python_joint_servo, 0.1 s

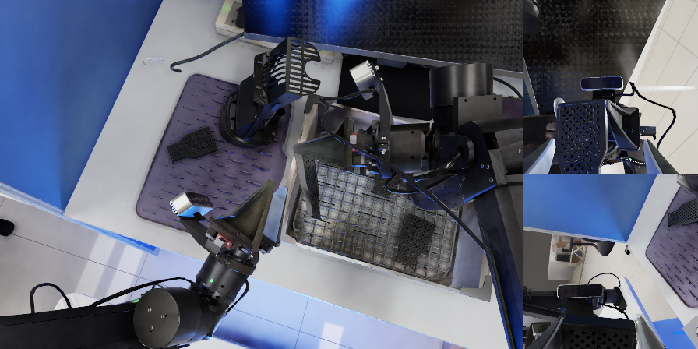R joints 21 113 114 -65 -65 11, 357 -6 278, -15 92 -37, 32 -30 -90, 52. L joints -62 89 32 84 -43 -79, 290 25 278, 93 -27 27, -22 20 95, 67. Camera 165 -1 771, 28 9 -96, 29 -96 -1
right.servo_j([0.372, 1.969, 1.996, -1.126, -1.142, 0.194])
right.gripper.move(0.052)
left.servo_j([-1.081, 1.560, 0.550, 1.459, -0.755, -1.377])
left.gripper.move(0.067)

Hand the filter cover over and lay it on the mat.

right.servo_j([0.370, 1.975, 2.022, -1.103, -1.197, 0.280])
right.gripper.move(0.036)
left.servo_j([-1.079, 1.574, 0.553, 1.482, -0.761, -1.380])
